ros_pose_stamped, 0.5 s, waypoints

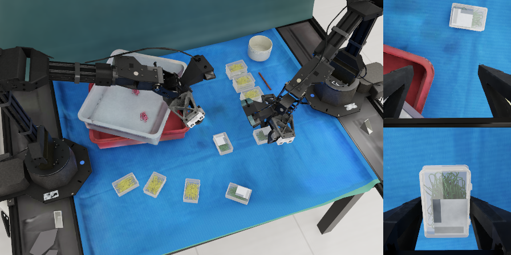R -113 -159 76, 7 18 -98, 100 -2 6, 41. L -33 50 181, 6 -47 -88, -99 -17 2, 66. Camera -646 269 1039, 54 -19 -82, -32 -95 1
right_pose: {position: {x: -0.1125, y: -0.1589, z: 0.0763}, orientation: {x: -0.708, y: -0.699, z: -0.086, w: 0.040}}
right_gripper: {position: 0.0413}
left_pose: {position: {x: -0.0335, y: 0.0497, z: 0.1812}, orientation: {x: 0.741, y: -0.624, z: 0.183, w: 0.166}}
left_gripper: {position: 0.0657}

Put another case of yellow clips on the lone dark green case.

right_pose: {position: {x: 0.0042, y: -0.2078, z: 0.0689}, orientation: {x: -0.698, y: -0.709, z: -0.095, w: 0.021}}
right_gripper: {position: 0.0308}
left_pose: {position: {x: -0.0888, y: 0.1987, z: 0.1616}, orientation: {x: 0.757, y: -0.610, z: 0.186, w: 0.145}}
left_gripper: {position: 0.0664}
